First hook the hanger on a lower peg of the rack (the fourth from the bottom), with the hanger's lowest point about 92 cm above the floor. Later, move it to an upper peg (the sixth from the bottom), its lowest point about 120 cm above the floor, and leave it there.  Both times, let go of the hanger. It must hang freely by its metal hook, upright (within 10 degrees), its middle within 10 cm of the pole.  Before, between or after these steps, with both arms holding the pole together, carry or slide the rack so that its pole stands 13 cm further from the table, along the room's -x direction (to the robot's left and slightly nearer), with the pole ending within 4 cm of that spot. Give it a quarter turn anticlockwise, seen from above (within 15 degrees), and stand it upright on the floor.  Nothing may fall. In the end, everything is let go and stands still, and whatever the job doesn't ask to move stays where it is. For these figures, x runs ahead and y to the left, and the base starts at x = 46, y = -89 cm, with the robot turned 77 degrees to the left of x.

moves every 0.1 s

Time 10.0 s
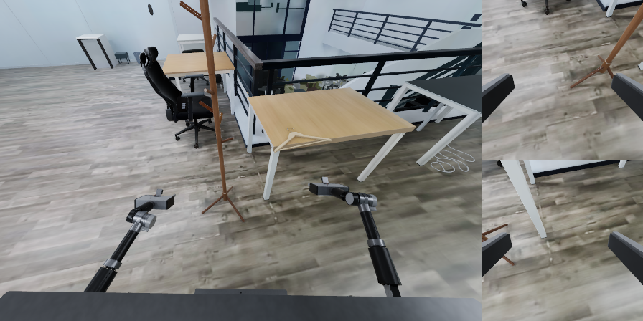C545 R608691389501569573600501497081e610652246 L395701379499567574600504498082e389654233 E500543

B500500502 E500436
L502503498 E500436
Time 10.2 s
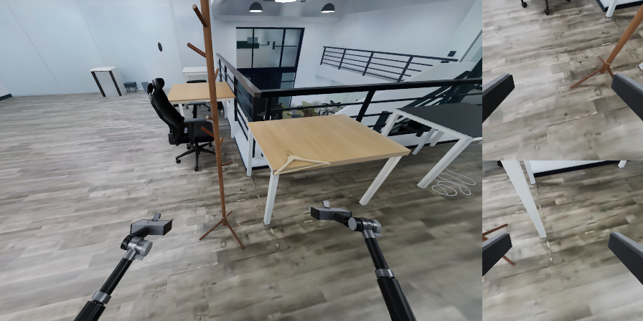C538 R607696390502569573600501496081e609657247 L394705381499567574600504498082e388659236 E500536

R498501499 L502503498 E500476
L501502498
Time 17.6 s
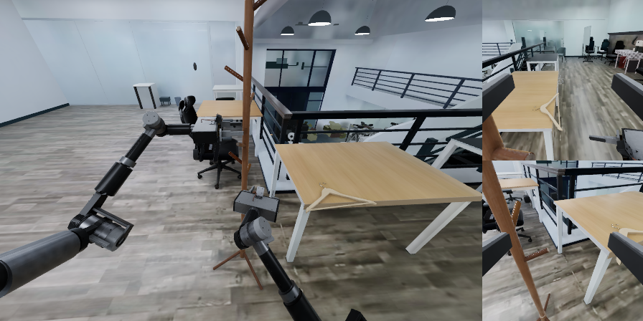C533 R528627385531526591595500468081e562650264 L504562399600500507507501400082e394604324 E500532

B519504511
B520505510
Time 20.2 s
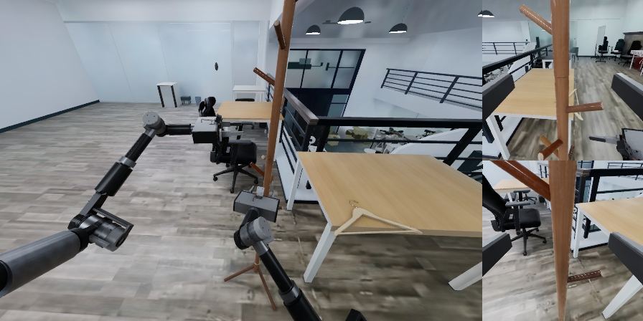C533 R526625383531526591595500467081e560648262 L502560398600500507507501400082e393601323 E500532

R507505518 L529500503
R510506524e519497527 L539500502
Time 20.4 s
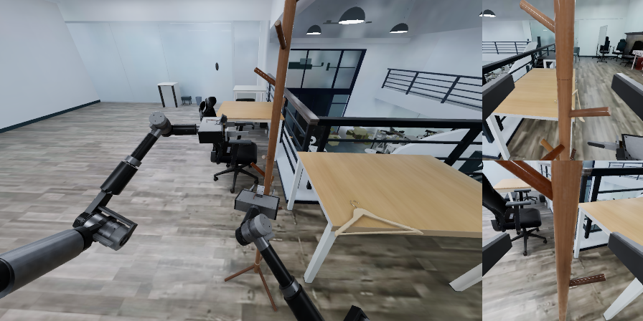C533 R527626387531526591595500468081e562647265 L509560399600500507507501400082e397600324 E500532

R511507526499500501500e523495532 L542499503
R511504525 L541499503
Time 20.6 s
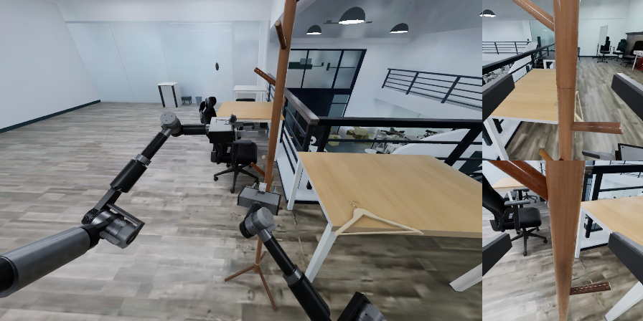C533 R530628393531527591595500468081e566646271 L517560400600500507507501400082e402598325 E500532

R509504522 L540499502499501500500
R507505518 L534499501e528491502
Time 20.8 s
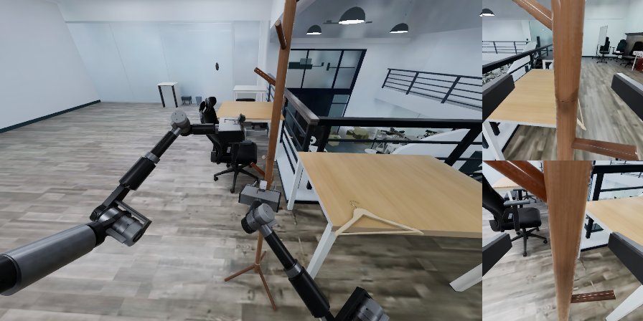C533 R530628396531527591595500468081e567645273 L524560400600500507507500400082e407596325 E500532

R507504517e515495519 L529498501
R506504516e516494521 L525499501
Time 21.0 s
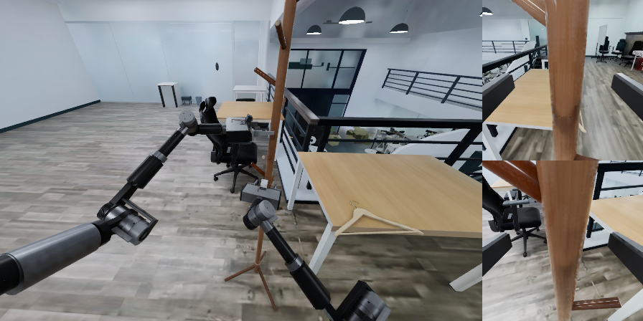C533 R532630400531527591595501468081e570644277 L531561400600501506506500400082e413594326 E500532

R507502516 L522499501
R503501509501500500460 L513499500500500500460
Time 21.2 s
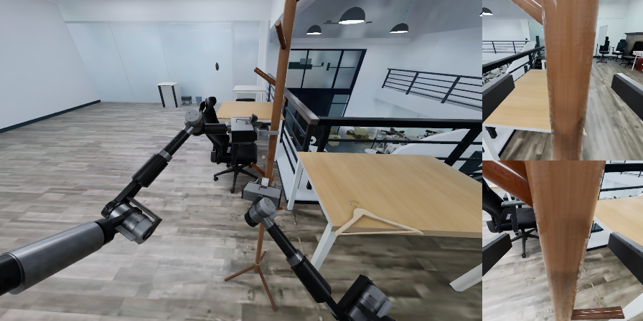C533 R533630403531527591595500467069e572643280 L536560400600501506506500400070e416593326 E500532

R501501502500500500460 L504499499500500500460
R500500500500500499460 L501500500500500500460
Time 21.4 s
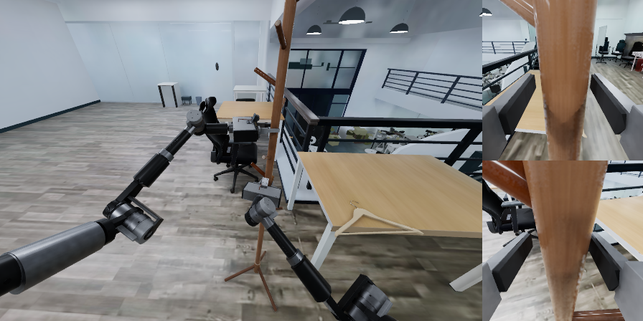C533 R533631403531527591595501468046e572643280 L536560400600500506506500400046e417592326 E500532

R500500500500500500460 L500500500500500500460
R499500500500500500469 L500500500501500500468
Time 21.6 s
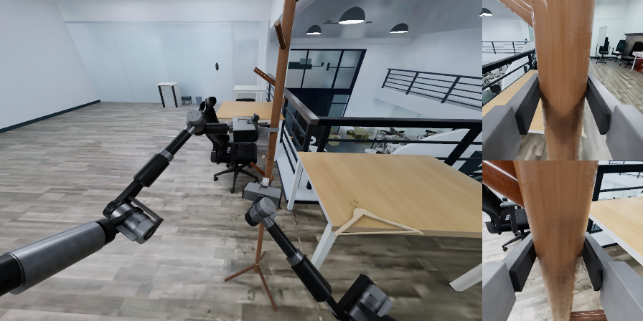C533 R534630403532527591594500467032e572643280 L536560400600500506506500400033e417592326 E500532

R500500500500500500469 L500500500501500500468
R500500500500500500469 L500499500500500500468
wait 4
R500494500 L500494500
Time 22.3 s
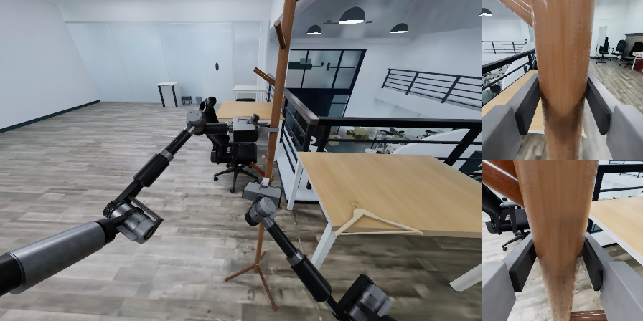C533 R534630403532527591594500467032e572643280 L536560400600501506506500400033e417592326 E500532

R500488500 L500488500
R499486500500498500490 L499486500
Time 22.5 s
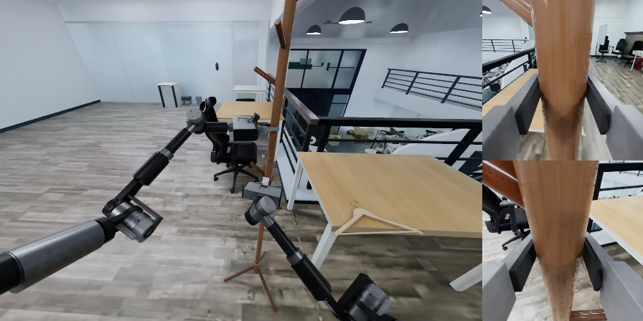C533 R534629403531528591595500467032e572643281 L536559400600502506506499400033e417591326 E500532

R497485500500497499490e510496511 L498486500501498500490
R495489500500494499490e516498511 L496489501501494500490
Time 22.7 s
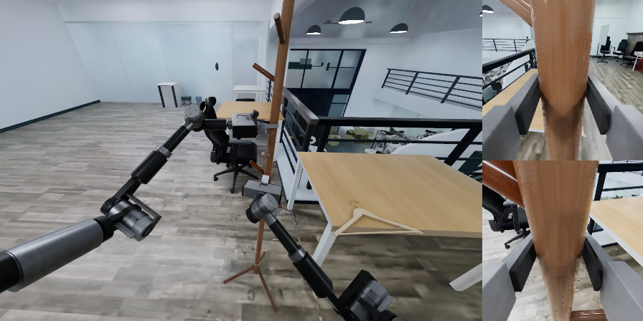C533 R533627403528528592596500470032e574642282 L535556401600502509509499400033e415591326 E500532

R493491501501491500490 L494493500501491500490
R491496501501488500490 L491498500501488500490e471515498
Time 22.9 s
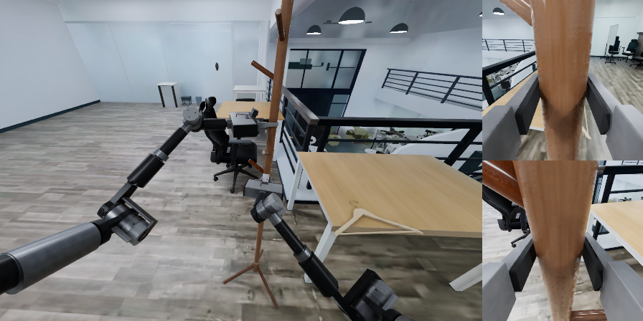C533 R531625404521528594598500478032e578643283 L534555401599502517517500401033e411594326 E500532

R488498500501485500490 L489500500501485500490e466515497
R487499500501483500490 L487501499501483501490
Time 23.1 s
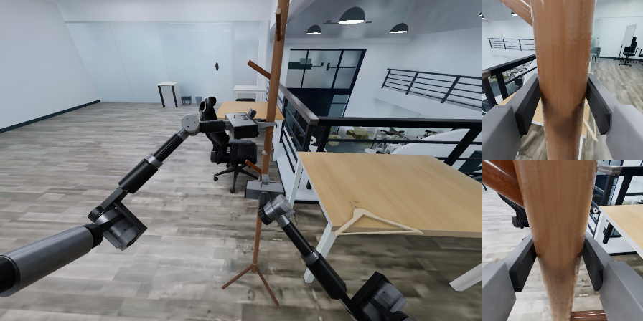C533 R529625404512528595599501487032e582644282 L532555402597502526526499403033e405596326 E500532

R487499500500482500490 L486502500501483501490
R487499500500482500490 L487501498502483501490
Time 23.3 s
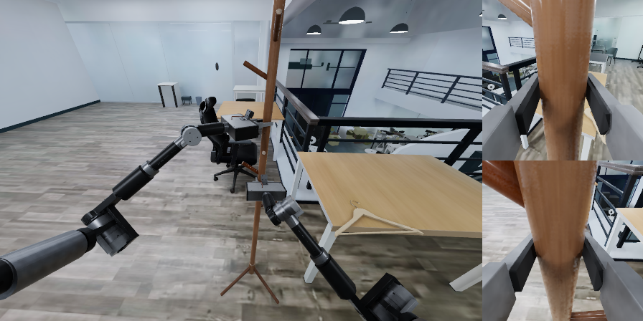C533 R524626403495528596600502505032e591645283 L528555403590502542543499410033e401601324 E500532

R487499500501482499490 L486500499502482500490
R489499500501483499490 L487500499502482500490e532539479
